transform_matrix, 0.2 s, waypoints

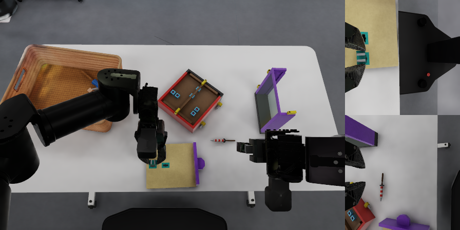R 354 -242 157, 34 1 -94, -4 100 0, 25. L 323 46 52, -43 -2 -90, -1 100 -1, 25. Camera 146 -6 872, 39 -1 -92, 2 -100 2
right matrix: -0.940 -0.038 0.339 0.354 -0.036 0.999 0.011 -0.242 -0.340 -0.002 -0.941 0.157; gripper: 0.025
left matrix: -0.905 -0.009 -0.426 0.323 -0.003 1.000 -0.016 0.046 0.426 -0.013 -0.904 0.052; gripper: 0.025

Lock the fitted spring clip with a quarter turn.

right matrix: -0.940 -0.039 0.340 0.354 -0.037 0.999 0.012 -0.242 -0.340 -0.001 -0.940 0.157
left matrix: -0.905 -0.008 -0.426 0.326 -0.003 1.000 -0.012 0.045 0.426 -0.010 -0.905 0.053; gripper: 0.000
